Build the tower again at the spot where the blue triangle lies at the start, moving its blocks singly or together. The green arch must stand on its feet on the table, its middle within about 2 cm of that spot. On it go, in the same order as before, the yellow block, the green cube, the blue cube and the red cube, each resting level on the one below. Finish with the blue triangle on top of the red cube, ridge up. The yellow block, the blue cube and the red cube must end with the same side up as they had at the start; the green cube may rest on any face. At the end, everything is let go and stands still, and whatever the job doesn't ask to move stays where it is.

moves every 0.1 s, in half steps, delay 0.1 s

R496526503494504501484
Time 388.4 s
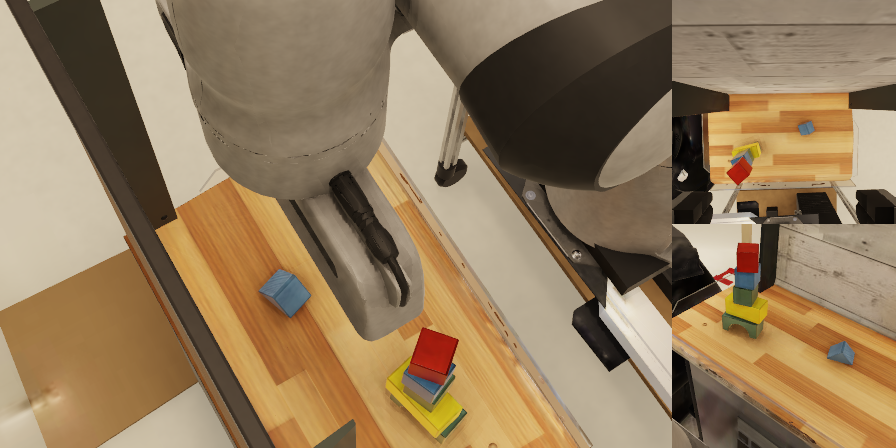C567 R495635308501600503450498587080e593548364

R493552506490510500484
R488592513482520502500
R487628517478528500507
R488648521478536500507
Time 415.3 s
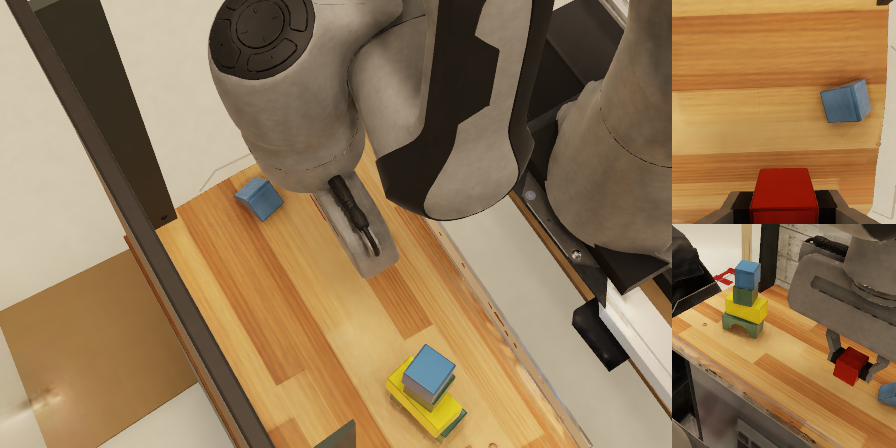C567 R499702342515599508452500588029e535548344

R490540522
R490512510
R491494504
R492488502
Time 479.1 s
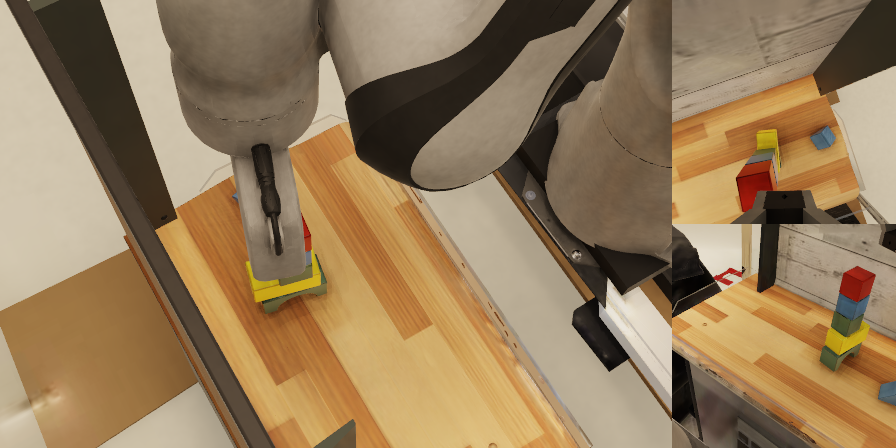C567 R486668328497600500477499597000e572541352

R529540480500482498500
R519522492499492496500
R514508497
R512502498
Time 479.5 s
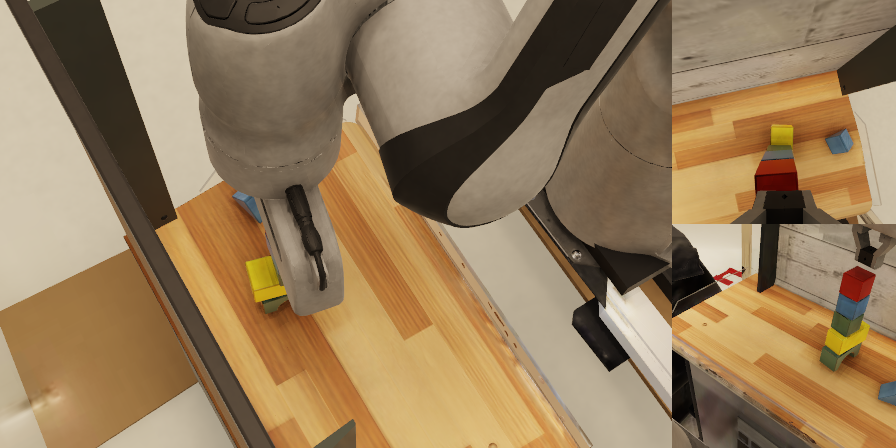C567 R489674325498600500468499595000e568541351

R509500496
R509500496
R509500496
R510500498
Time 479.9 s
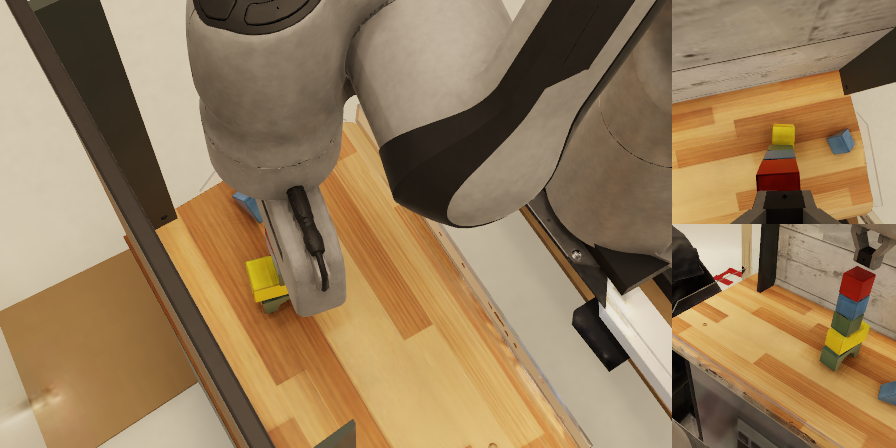C567 R489674325498600500467500594000e567541351

R508500500
R506498501
R504498501
R502496502
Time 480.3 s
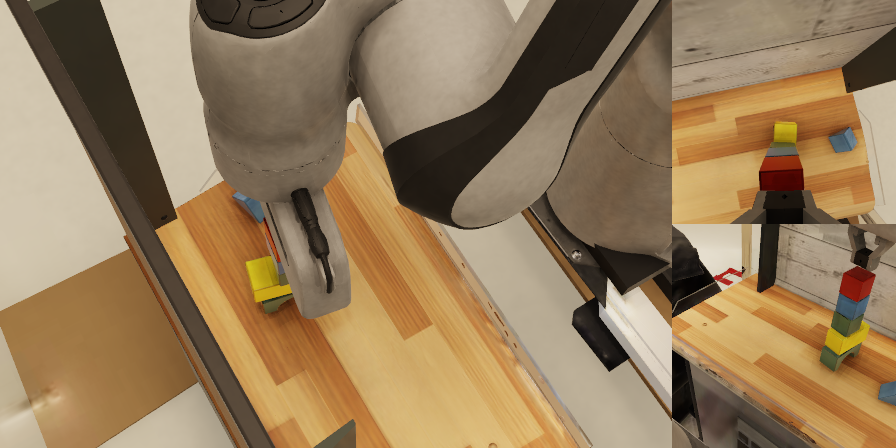C567 R490674324498600500467500594000e567541351

R502496500
R502496500
R502496500
R502496500
R502496500
R502496500
hold
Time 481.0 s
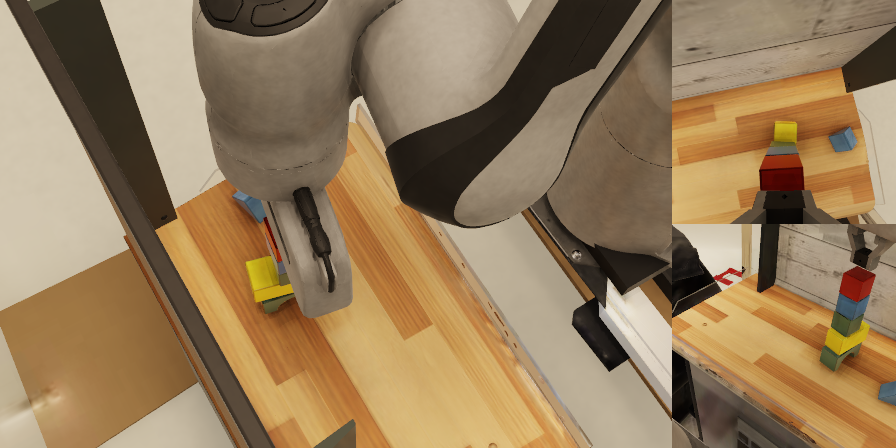C567 R490674324498600499467500594000e568541351

hold
hold
hold
hold
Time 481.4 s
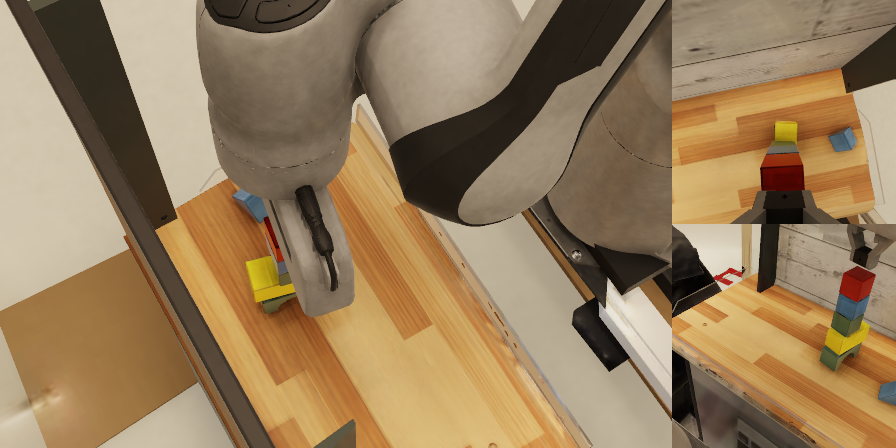C567 R490674324498600499467500594000e569541352

R500482508498504498540
R499464516497510496540
R492452538495528497540
R483442555493544497526
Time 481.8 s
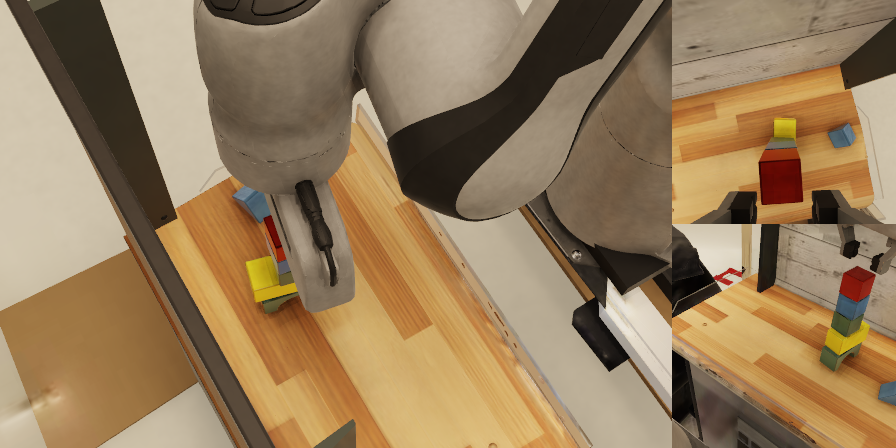C567 R491672326499600499469501595035e571541353

R476458560494558499518
R473476559496566499511
R474504550500570498507
R474524544502570498507
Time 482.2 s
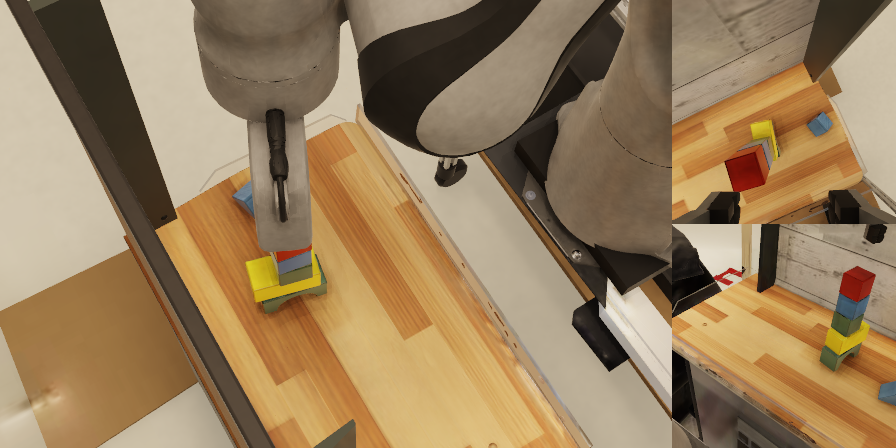C567 R488666334499600496495504600050e578542355

R472544541504570497507
R466564535505570497507
R468592533507570496507
R468614531507570496507
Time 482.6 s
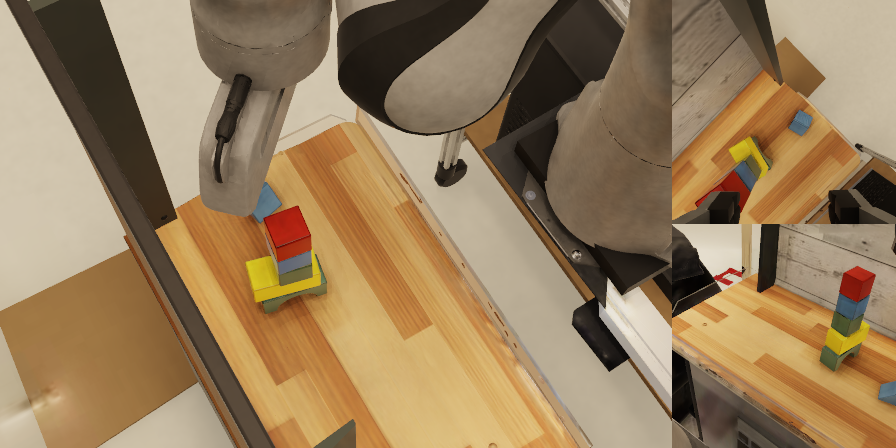C567 R486669340497600496529504596050e574542353

R471630526507562496507
R472642524505556497507
R475644517505544495507
R474644513505534495507
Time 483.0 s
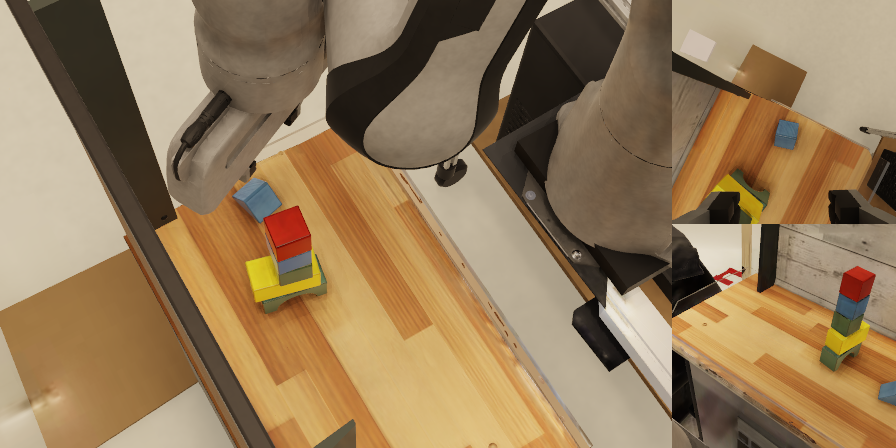C567 R485683345495600500557503582050e555542349

R473638508505524495507
R474632503504518497507
R478602500504512497507
R481572498502506498507
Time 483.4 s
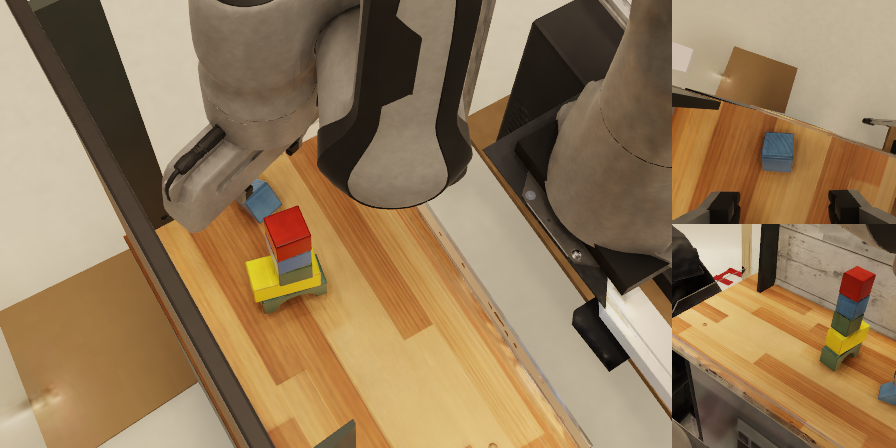C567 R484698347496600502566501575050e532548346

R483546495500504498507
R482528493500504500507
R484520493500504500507
R489520494500504500507
